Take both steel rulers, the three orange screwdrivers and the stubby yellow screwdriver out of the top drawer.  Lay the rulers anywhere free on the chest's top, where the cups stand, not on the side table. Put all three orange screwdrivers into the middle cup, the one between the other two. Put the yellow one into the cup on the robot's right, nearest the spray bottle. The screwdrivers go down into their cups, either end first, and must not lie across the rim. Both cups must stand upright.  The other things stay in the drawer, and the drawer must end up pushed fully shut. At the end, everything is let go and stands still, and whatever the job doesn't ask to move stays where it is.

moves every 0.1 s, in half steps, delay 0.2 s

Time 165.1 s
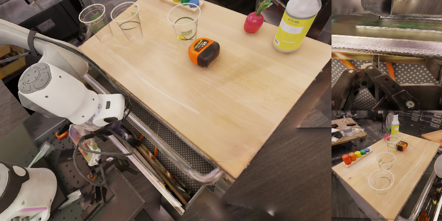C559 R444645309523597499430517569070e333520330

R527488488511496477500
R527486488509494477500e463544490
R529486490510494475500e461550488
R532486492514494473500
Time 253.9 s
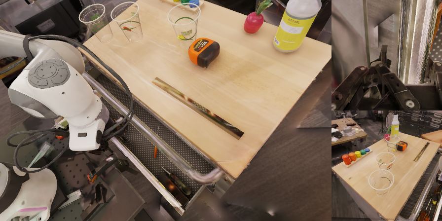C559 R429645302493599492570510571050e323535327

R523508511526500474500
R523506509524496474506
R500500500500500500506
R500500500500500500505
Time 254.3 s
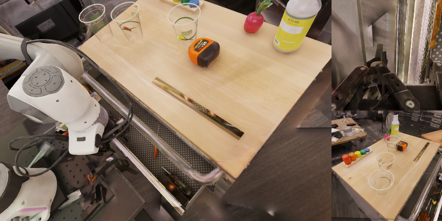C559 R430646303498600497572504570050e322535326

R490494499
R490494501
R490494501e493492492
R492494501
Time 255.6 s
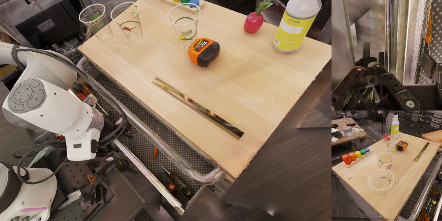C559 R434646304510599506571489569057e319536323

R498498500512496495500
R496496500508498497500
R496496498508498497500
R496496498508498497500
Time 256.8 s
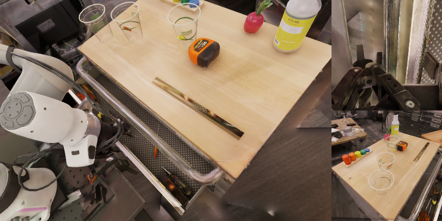C559 R434647305514598513569481569061e320532323

R504498502
R504498502
R504498502
hold
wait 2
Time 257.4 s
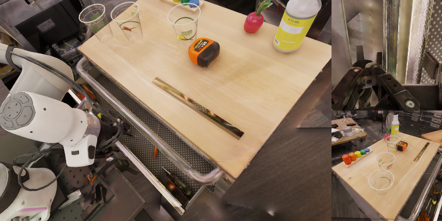C559 R434646305514598514569480569061e320531323

hold
R496496496492498507495
R488492493485498513495
R482492495483500515495
R476498504487502515500
R470502508489504515500e506476498
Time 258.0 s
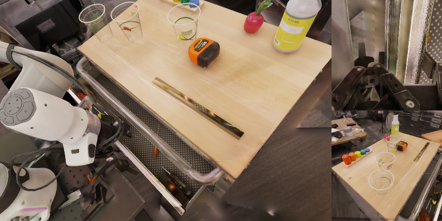C559 R434645304512599510568484571056e321531324

R468508508493504512500e506476498
R471512512497504510500
R477510510499506508500
R482508507496506506500
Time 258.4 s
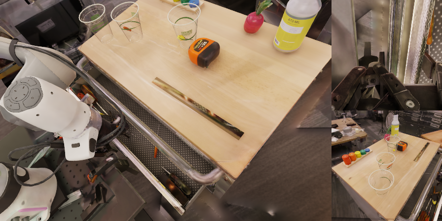C559 R432645304508600505568491573054e321529324

R486508503496506504500
R488506503496506504500
R490506503496506504500
R490506503496506504500
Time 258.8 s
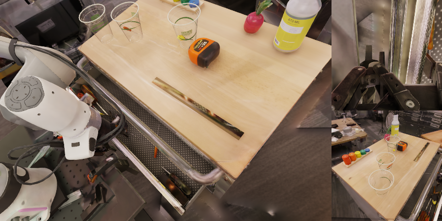C559 R431645305507600506568491572054e321528324

R492506503
R494504502
hold
hold
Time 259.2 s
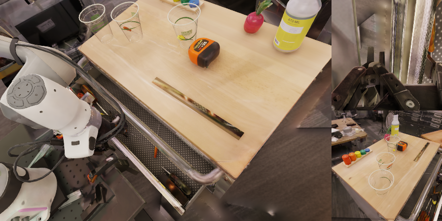C559 R430646305505600504570493571054e322528323

hold
hold
hold
hold
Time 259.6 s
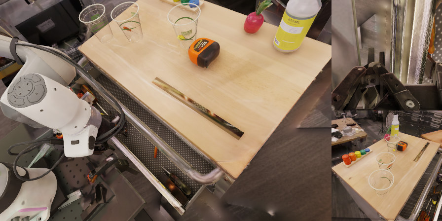C559 R430646305505600504570494571054e322527323

hold
R504502500502498496500
R506502504506500494500
R509502509508500493500
R509502513509498491500
R511502513511498491500
R511504515511496489500e504490502
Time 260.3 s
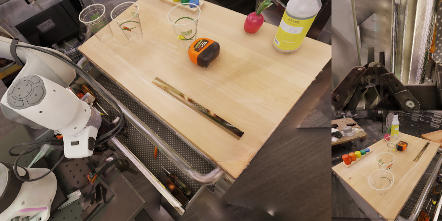C559 R430647305506600504571492570054e322527323

R511504515511496489505e506488502
R511502515511494489505
R511504515513496489506
R511504515513496489500
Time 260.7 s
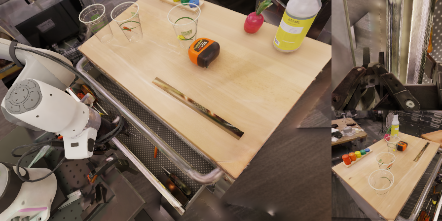C559 R431647306510599507571487569058e321527323

R511502511511494491500
R508500507508494493500e510492507
R508498505506494496500e510490507
R506498506506496496500
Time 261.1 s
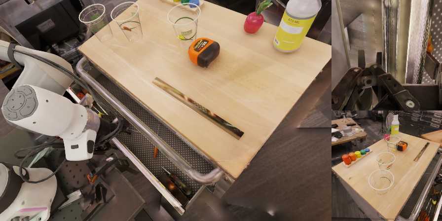C559 R432648308514598511571482569061e321527323

R505498508506496498500
R505498508506496498500
R504498506504496498500
R504498504
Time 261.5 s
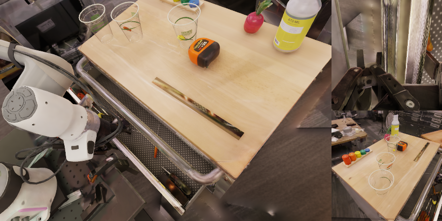C559 R432648308514598512570481569061e322526324

R502498502
R502498502
hold
hold
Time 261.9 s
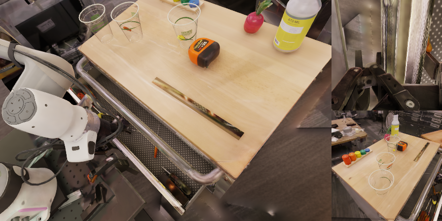C559 R432648308514598514569480570062e323525324

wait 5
R500486496496500504500
R495474490493500508500
R493458486489500511493
R487444485487502515492
R481436485487504515490e502430470
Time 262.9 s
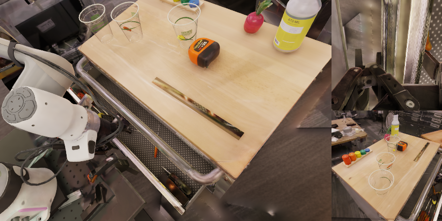C559 R433647308514598512568482571061e323524324

R477432489487504517500e500426462
R469418490487504519500
R465404488485504521500
R467420492487482515500
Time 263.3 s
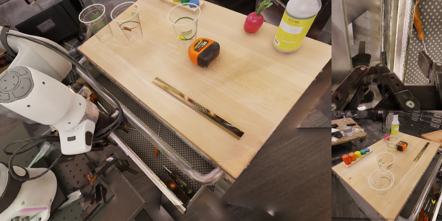C559 R434638307509599506568489572050e324518322

R466444496489460511500
R470468496490440507500
R476476496490428505500
R484478497492424503500
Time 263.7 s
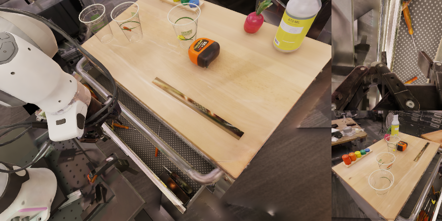C559 R434625309506600502557495582050e322510314

R490476497492422503500
R492476499492420503500
R494476498490420501500
R494476502490418501500
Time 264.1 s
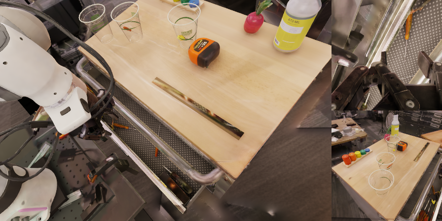C559 R434623311507600503526495596050e320508312

R494474506490418499500
R497474508490418499495
R499472508490418499495
R499474508490418499500
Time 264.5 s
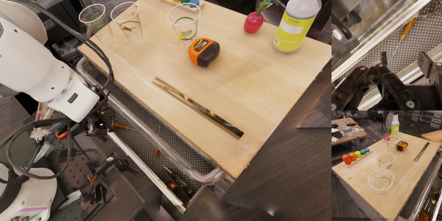C559 R435620313509599505486497599049e320508311

R499472508492418499500
R494480502492442501500
R492486497492466503500e482528501
R488494493492482505500e482530501
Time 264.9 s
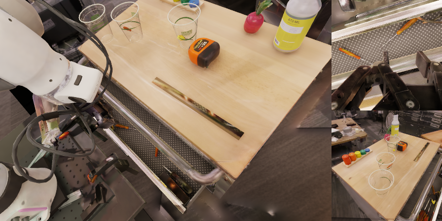C559 R437616316510599507446500584045e320507310

R487496491492490505500
R487496491492494505500
R489496491492496505500
R492496493494498502500
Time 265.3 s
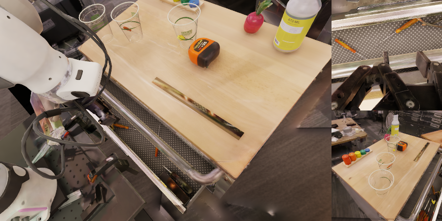C559 R437616316510599507440500580045e319508310

R494496494
R496496496
R496498498
hold
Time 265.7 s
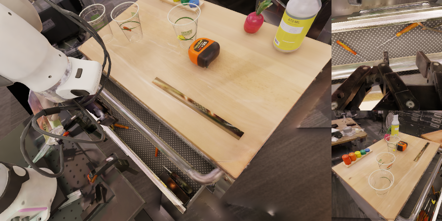C559 R436615315508600505439501579045e318510310

hold
R496502498
R498502498
R498502498
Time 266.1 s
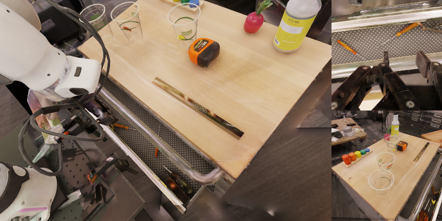C559 R436615315509600505439502579045e317511310

hold
hold
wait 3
R508518493504494496486
R517534485509490491486
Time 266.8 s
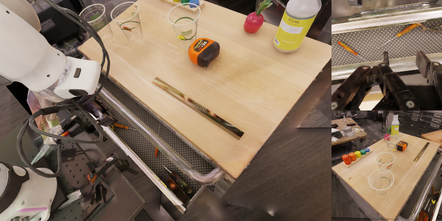C559 R436615315509600505439502580045e317511310

R527550478513484485475
R536562470515482481485
R544566465515482481472
R546566465515482481481
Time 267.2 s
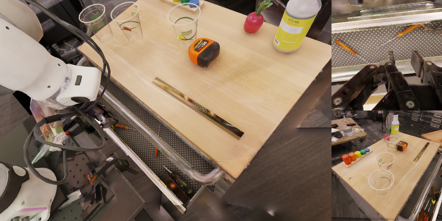C559 R437618314512599510437500577026e318511311

R546560473515484479483
R547556481515488479489
R543552489515492479500e572504563
R542548495515494479500e572506560
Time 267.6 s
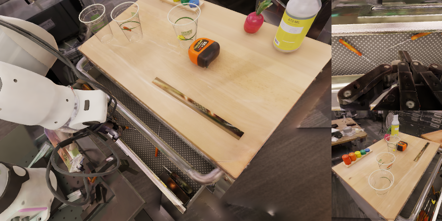C559 R441627309519596519431499573001e325513320

R544548503515496479500
R544550505515496479500
R543550509513498481500
R539546512511498483500
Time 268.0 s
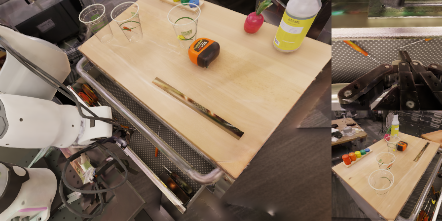C559 R446633308527593527430499572000e332516327

R537540512509496485500e561520544
R535534510507496488500e557516538
R528526504503496490500
R524526504503496490500
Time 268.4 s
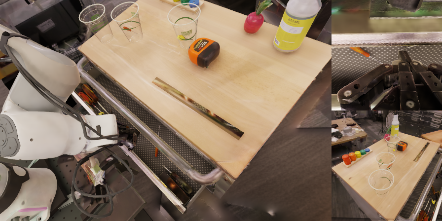C559 R450638310533589533430499572000e338518332

R522526505505496490500
R520528505505496490500e546506525
R518528503503496490500e548502523
R518526501501498492500
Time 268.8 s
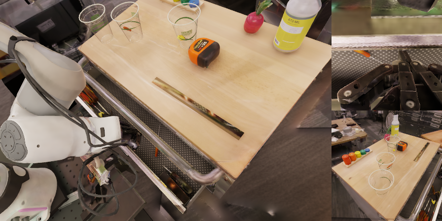C559 R451640311535587534430499572000e341519334

R514520501502498494500
R510516501
R510512499502498494500
R508512499
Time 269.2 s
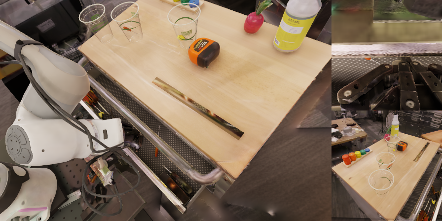C559 R452642311536586535430500571000e344520336

R508512499
R508510497
R508510497
R506506500
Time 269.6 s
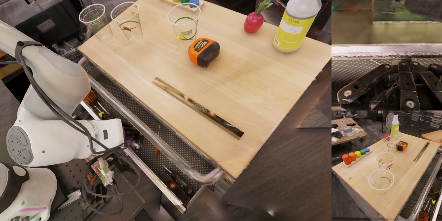C559 R452643312537586536430500571000e345520336

R502502502
R500500502
hold
hold
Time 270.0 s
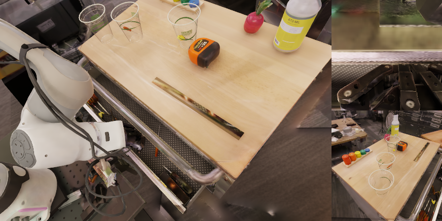C559 R453644311538585536429501571000e348519338

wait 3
R494498502
R490498507
R488498507
R485498509e499472488
R483498509e499466486
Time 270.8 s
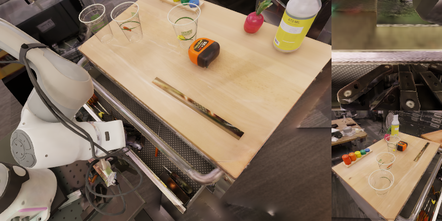C559 R453644312537585537429501571000e348519337

R485498509
R483498513
R483498513
R485498511e501470486
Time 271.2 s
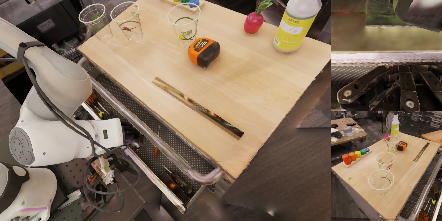C559 R451644313537585537429501571000e348516336

R485498511e501470486
R485498511
R487498511
R487498513
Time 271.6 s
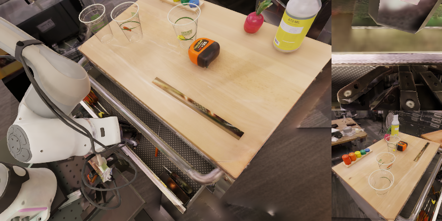C559 R450644315537585537429501571000e348513335

R485498515
R487498515e497476486
R485498515e497474486
R485498517
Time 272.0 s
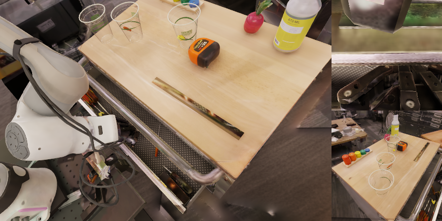C559 R448644316537585537429500571000e348510334

R487498515
R485498517
R485498515
R485498515
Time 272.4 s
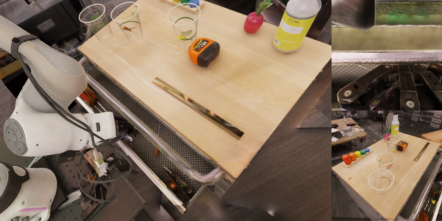C559 R446644318537585537429500571000e348507332

R485498515
R487498515e491484487
R487498513e493486488
R487498515
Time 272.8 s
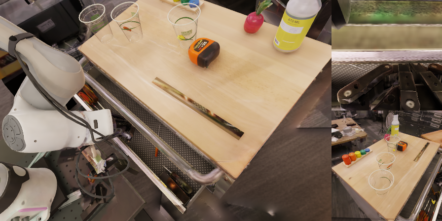C559 R444644320537585537429500571000e347506331

R487498515
R487498515
R487498515
R487498515
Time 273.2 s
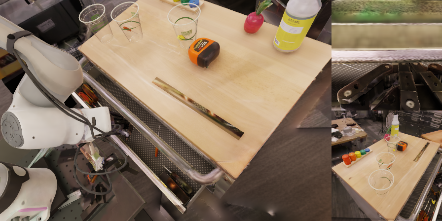C559 R443644322537585537429500571000e347504330

R489498515
R491498511
R494498506
R496498502
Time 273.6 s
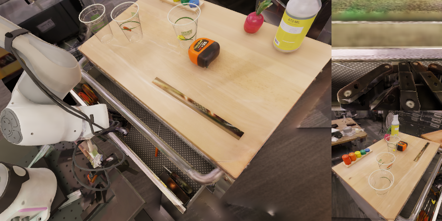C559 R441644324537585537429500571000e346503328

hold
hold
hold
hold
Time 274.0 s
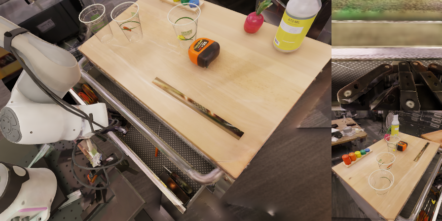C559 R441644325537585537429501571000e346503328

hold
hold
hold
hold
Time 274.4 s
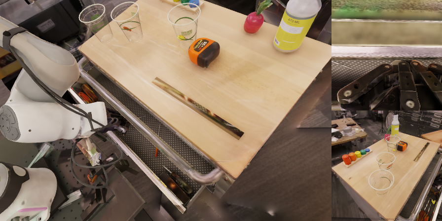C559 R440644325538585536429502570000e345502327

R502490494
R499480490498502502500
R493468484494500506514
R483460481491500511507
R473458478489498517514
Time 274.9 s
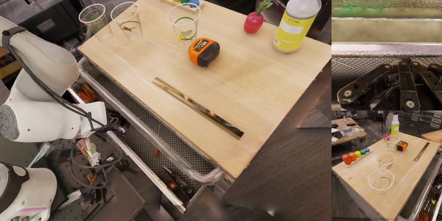C559 R441643324538585535430502571001e345501327

R465458478487498521505
R459460479487500523517
R457460479487500523510
R463474484493500518508
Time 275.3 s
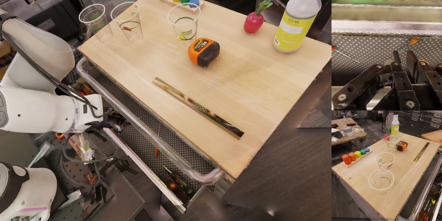C559 R440637322534589529429504571018e346494321

R469486488497498514500
R477496489499498510500
R485500489498498506500
R489500491
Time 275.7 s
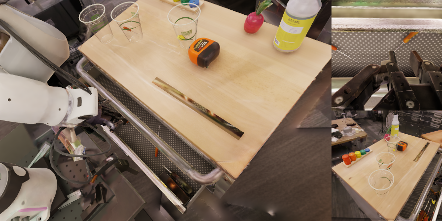C559 R436633321529592525430503571027e352484313

R493500490
R495500492
R496500496
hold
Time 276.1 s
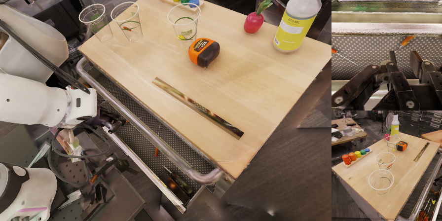C559 R435633320528593525429502571027e353483312

hold
hold
Re476514506
Re451530511
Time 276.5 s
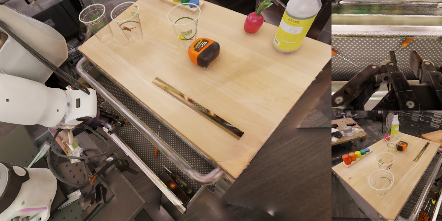C559 R435633319527593524429502571027e352483312

Re425546515
R506502498e405564520
R512500495e393578523
R516500493e391586519
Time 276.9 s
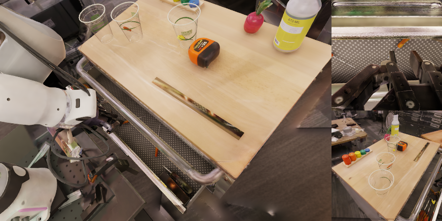C559 R433633320525593526429499571027e349484312

R516498495e395586515
R512498495e406584508
R504500498e418578501
Re428574495
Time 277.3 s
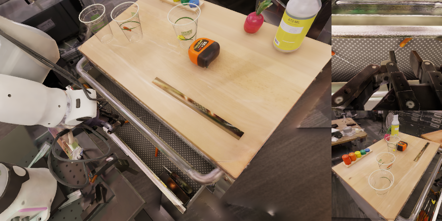C559 R435633320526593525429501571027e335494314

R494506498e435570492
R492506499e439570488
R494504498e441572486
R496502500e441576482
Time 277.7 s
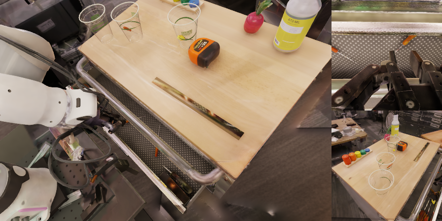C559 R435632320527593525429502571027e323506313

Re440580476
Re442584474
Re444588470
Re448590465
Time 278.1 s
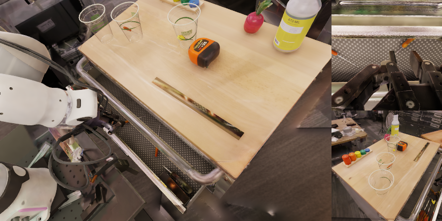C559 R435633319526593524429502571027e315517311

R502498504e452592463
Re457590461
hold
hold
